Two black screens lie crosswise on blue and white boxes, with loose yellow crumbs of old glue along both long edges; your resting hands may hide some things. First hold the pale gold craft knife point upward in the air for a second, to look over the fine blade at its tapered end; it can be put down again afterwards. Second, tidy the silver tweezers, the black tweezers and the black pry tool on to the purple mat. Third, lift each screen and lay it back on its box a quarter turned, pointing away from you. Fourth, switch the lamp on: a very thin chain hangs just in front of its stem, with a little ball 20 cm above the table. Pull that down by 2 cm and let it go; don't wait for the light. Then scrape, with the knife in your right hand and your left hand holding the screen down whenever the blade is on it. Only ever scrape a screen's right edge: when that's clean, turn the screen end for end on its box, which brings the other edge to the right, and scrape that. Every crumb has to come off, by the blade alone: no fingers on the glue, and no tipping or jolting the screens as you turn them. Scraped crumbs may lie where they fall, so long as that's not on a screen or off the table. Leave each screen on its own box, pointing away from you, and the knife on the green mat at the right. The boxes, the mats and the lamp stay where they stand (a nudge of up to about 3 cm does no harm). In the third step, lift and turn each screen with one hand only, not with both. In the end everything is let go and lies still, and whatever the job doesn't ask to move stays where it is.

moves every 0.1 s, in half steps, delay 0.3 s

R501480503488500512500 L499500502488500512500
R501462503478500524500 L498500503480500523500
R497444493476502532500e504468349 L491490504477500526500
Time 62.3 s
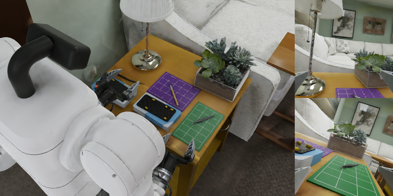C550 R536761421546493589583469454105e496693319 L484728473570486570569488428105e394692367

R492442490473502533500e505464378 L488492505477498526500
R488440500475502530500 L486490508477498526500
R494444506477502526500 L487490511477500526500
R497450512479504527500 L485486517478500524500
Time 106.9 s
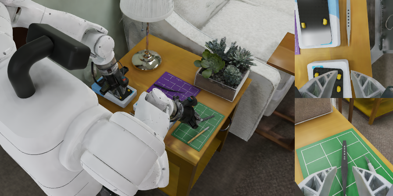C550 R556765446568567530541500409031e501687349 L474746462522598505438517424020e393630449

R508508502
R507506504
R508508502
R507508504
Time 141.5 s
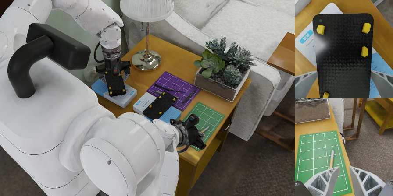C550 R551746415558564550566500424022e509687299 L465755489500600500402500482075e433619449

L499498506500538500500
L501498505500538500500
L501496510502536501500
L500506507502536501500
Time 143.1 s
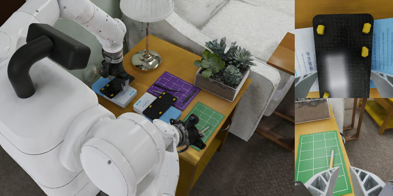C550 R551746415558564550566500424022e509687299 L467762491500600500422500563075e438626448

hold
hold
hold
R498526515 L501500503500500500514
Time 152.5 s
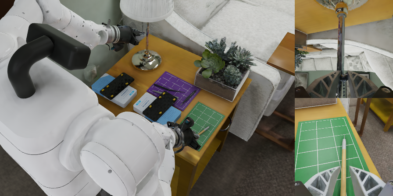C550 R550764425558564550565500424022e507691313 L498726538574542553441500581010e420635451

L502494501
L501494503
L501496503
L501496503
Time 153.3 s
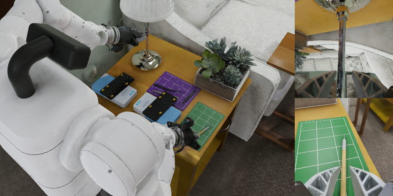C550 R550764425558564550565500424022e507691313 L497727537573542553441500581024e420635451

hold
hold
hold
hold
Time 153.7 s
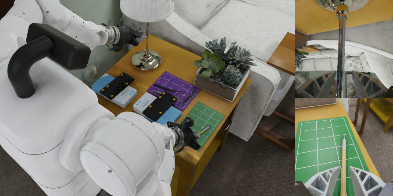C550 R550764425558564550565500424022e507691313 L497727537574542553441500581024e420635451

hold
hold
hold
hold
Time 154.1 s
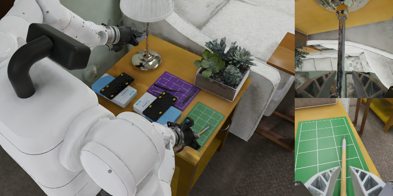C550 R550764425558564550565500424022e507691313 L497727537574542553441500581024e420635451

hold
hold
hold
hold
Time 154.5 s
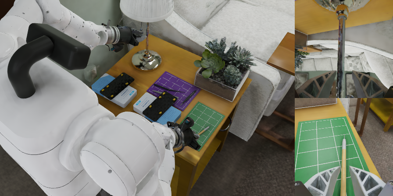C550 R550764425558564550565500424022e507691313 L497727537574542553441500581024e420635451

hold
hold
hold
hold
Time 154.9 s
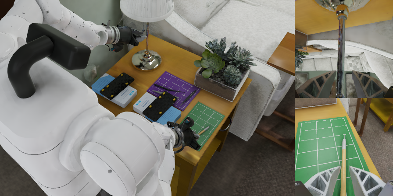C550 R550764425558564550565500424022e507691313 L497727537574542553441500581024e420635451

hold
hold
hold
hold
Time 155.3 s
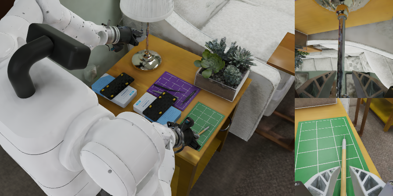C550 R550764425558564550565500424022e507691313 L497727537574542553441500581024e420635451

hold
hold
hold
hold
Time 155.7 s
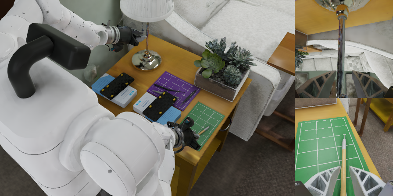C550 R550764425558564550565500424022e507691313 L497727537574542553441500581024e420635451

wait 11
R501502503500500500506
R504506505500500500506
R506506506
R506506506
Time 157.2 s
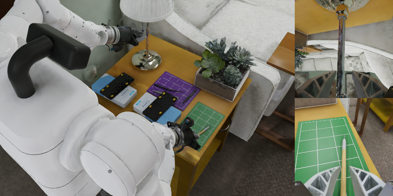C550 R550764425558564550565500424024e507691313 L497727537574542553441500581024e420635451

R506506506
R506506506500502500500
R505506508
R507506509
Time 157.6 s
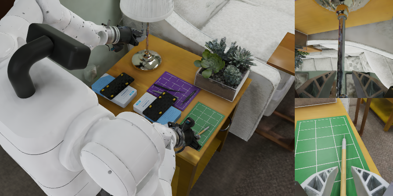C550 R551766426558564550565500424027e507691314 L497727537574542553441500581024e420635451

R508506507
R508506507
R506506506
R506504506500502500500
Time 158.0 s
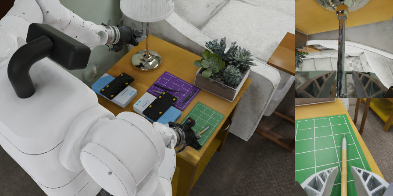C550 R552768427558564550565500424027e507691316 L497727537574542553441500581024e420635451

R504504505
R502502504
hold
R502502501
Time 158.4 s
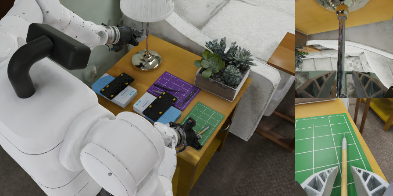C550 R553769428558564549564500424027e507691317 L497727537574542553441500581024e420635451

hold
R502502501
R501504498
R501506498
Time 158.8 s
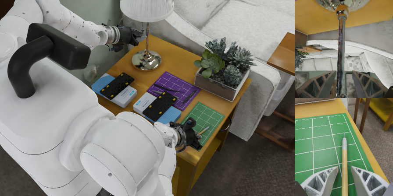C550 R553769428559564549564500423027e507691318 L497727537574542553441500581024e420635451

R501506498
R500500500
hold
hold
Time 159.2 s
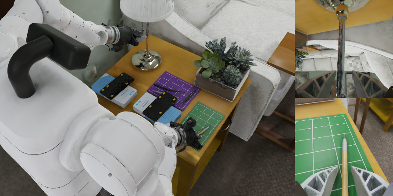C550 R553769428559564550564500423027e507691318 L497727537574542553441500581024e420635451

hold
R500500500500500500472
R500502500500500500472
R501502498500500500485
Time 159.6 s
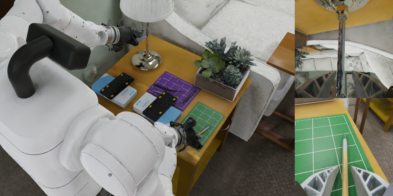C550 R553769428559564549564500423027e507691318 L497727537574542553441500581024e420635451

R501502498500500500493
R500500500500500500493
R500500500500500500493
R476484505 L494504494491500507476
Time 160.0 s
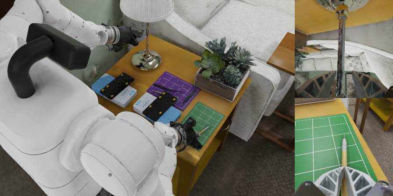C550 R553769428559564549564500423007e507692318 L497727537574542553441500581024e419635452

R453466509 L488508488483500513476
R450468514 L492500490487500511489
R447474519502498504493 L491502488488500509500
R440474523501496505493 L485514482485500510500
R429470530500494507493 L483514481485500510500
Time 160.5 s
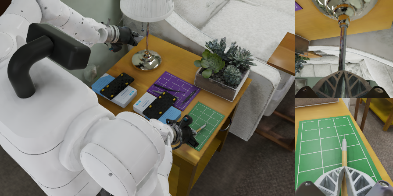C550 R548766429559564549564500423007e505692318 L496728536571550550441503580000e419632452

R455480517 L489506487491500507500
R453482521501492514493 L486512480489500507500
R442480524498486522493 L478524471483498513500
R450474526499488521493 L479522473484498511500
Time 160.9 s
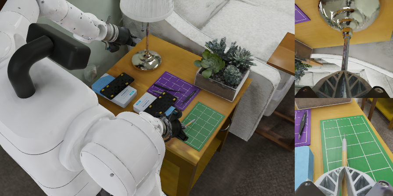C550 R536761434555566551566502425007e501693319 L493730533567559545440507580000e418627452

R450476526500488519493 L479520473485498510500
R441472532501486522493 L473528468484498511500
R441472532501486522493 L474530466484500511500
R443470533502488520493 L473530468484500511500
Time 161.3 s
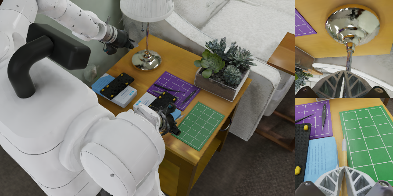C550 R526759437541575553572509431007e501693320 L489735528562568539439511578000e417625452

R440472534504486521493 L471532467486498512500
R437472535504486521493 L472532465486498512500
R441474532504486521493 L473532463484498511500
R436472537505484524493 L476532462483498513500
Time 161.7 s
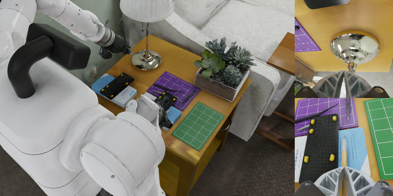C550 R511754443520580556576523440007e500693323 L483742520555578531437515576000e417623453

R443474533504486521493 L476534462483498513500
R443476533504486521493 L475534464486498512500e497510501
R437476535506484522493 L472536465485498514500e497514501
R447478531505486519493e529494526 L476532467484498511500
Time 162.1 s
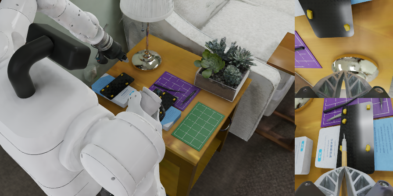C550 R498750448501581558578536449007e500693327 L478748513547585522434518573000e417623452

R447480531506486522493e539490525 L478530471484498511500
R451480531507484520493 L476532470482498515500
R464484525505486515493 L484526476486500512500
R458486524505490512493 L488520481488498512500
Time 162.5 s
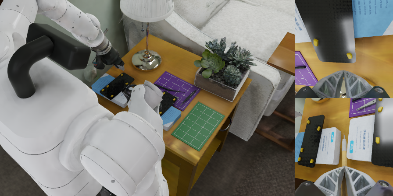C550 R484747454480578560575551459007e502692331 L472755506539591513431520569000e418626452

R452486525505492512493e521490527 L487520483488498512500
R452484525503492511493e524488526 L491516488489500510500
R476488521502494504493 L493514489490498508500
R489490514 L497508493495498504500
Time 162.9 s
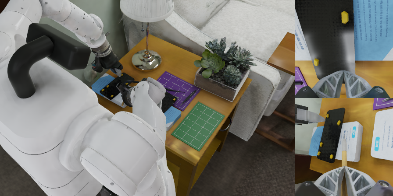C550 R476745458468574560573559466007e505691335 L469759502532595504428521566000e421628452

R482492510 L499506495495500504500
R481494512e512494512 L497506493493500508500
R481494512e513492513 L499506495494500506500
R492496509 L500506496495500504500
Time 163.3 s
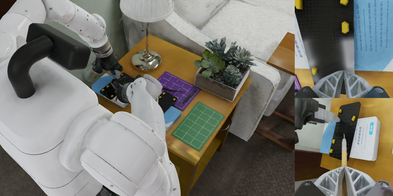C550 R470743461463572559571563469007e508689339 L467761501527596500427521565000e424631451

R496498507 L498504496495498504500
R490496506 L499504497495498504500
R490496508 L499504497
R490496508 L502504497496500502500
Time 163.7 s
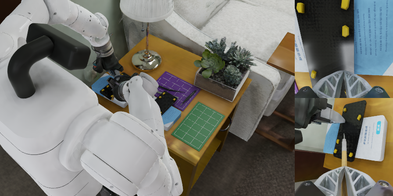C550 R467742462463571560571563469007e508689341 L467762500524597496425521563000e426634451

R490496508e509496508 L500504496495500504500
R494496506e511496504
R503498502
R506500501 L498502496
